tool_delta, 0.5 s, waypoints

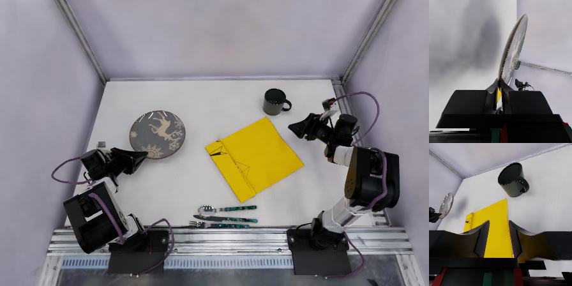R 299 847 574, -55 27 79, 78 52 36, 48. L -288 867 466, 37 41 83, 26 -91 33, 6. Camera 956, -2 86 51, 100 2 0

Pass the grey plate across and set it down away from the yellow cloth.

R514542509511503466501 L527442471506497491494
